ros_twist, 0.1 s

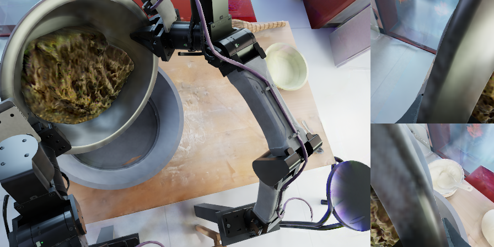R 506 73 310, 41 75 -53, 79 -58 -21, 18. L 333 311 313, 82 22 -54, 35 -92 15, 18. Camera 177 174 860, 18 -29 -94, -20 -95 25

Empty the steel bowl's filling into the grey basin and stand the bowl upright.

right_twist: {linear: {x: 0.004, y: 0.000, z: 0.000}, angular: {x: 0.00, y: 0.00, z: 0.00}}
right_gripper: {position: 0.000}
left_twist: {linear: {x: 0.000, y: 0.009, z: -0.002}, angular: {x: 0.00, y: 0.00, z: 0.00}}
left_gripper: {position: 0.000}
